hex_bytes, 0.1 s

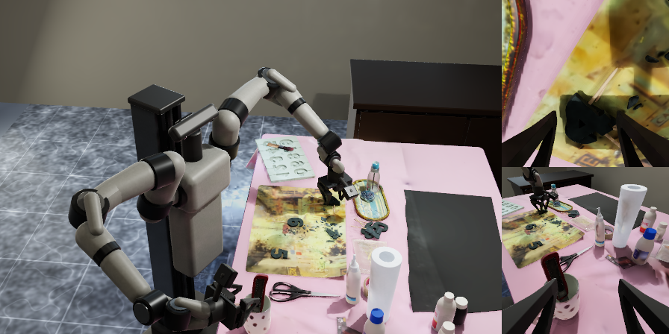R -9 1051 994, 70 27 66, 69 -1 -72, 57. L 288 1260 1641, 2 100 1, -89 2 -45, 56. Base. Camera 1285, 0 56 83, 100 0 0

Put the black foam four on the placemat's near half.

8008008008008008005C47F880780A7F97FB7FE5D6800800800
